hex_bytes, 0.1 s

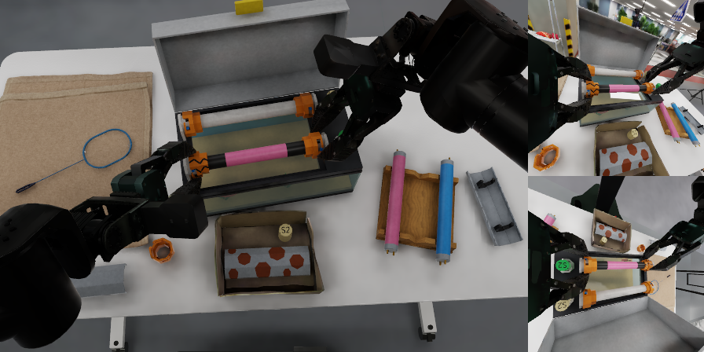R 88 682 367, -48 87 -13, -17 5 98, 43. L -124 684 327, 38 63 67, 14 68 -72, 44. Camera 824, -1 91 41, 100 1 0

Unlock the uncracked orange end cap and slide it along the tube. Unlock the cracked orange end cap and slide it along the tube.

8287F98187FD7FA8089BB8237F681580080080097E
